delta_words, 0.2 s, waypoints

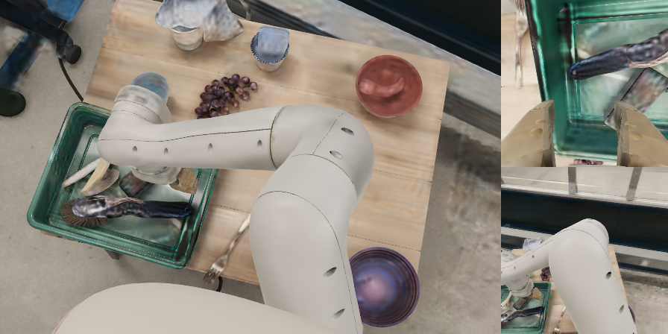R -152 1202 346, 12 99 -5, -94 13 31, 71. Camera 1307, 0 95 30, 100 0 0

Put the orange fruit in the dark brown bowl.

R right 54 up 8 near 33 tipaway 1 tipleft 2 open 22
